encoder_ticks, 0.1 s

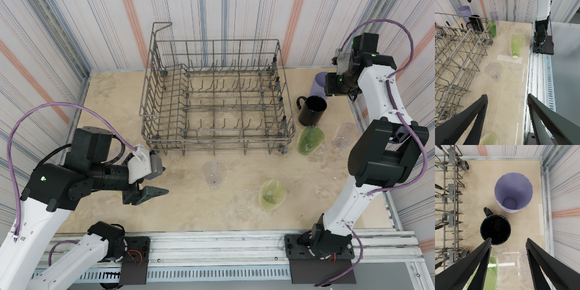R joints -11 109 102 -53 -2 -10, 466 -396 186, 48 -6 -88, -4 -100 5, 49. L joints -21 45 55 -65 42 42, 127 134 250, 17 -77 -62, -98 -22 1, 57. Camera -113 -6 845, 49 0 -87, -1 -100 -1
1923,3290,3204,1440,2022,1938,49,1804,2554,2674,1313,2524,2525,57

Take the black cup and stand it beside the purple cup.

done
